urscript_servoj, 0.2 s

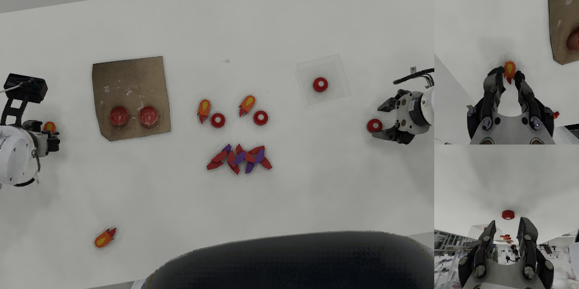R joints -19 -29 -16 -75 126 40 -9, 376 -338 32, 6 34 -94, -98 18 0, 47. L joints 1 -45 49 -81 -20 10 -13, 428 332 31, 31 -9 -95, -28 -96 0, 21. Camera 187 18 1088, 17 -2 -98, -12 -99 0
servoj([-0.3288, -0.5071, -0.2853, -1.3141, 2.1924, 0.7014, -0.1571]) # right
rq_move(155) # right
servoj([0.0200, -0.7821, 0.8561, -1.4146, -0.3505, 0.1778, -0.2339]) # left
rq_move(211) # left

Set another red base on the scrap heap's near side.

servoj([-0.3602, -0.5521, -0.2932, -1.2638, 2.1812, 0.6785, -0.1331]) # right
rq_move(154) # right
servoj([-0.0522, -0.8628, 0.8587, -1.4215, -0.3420, 0.1628, -0.3811]) # left
rq_move(255) # left
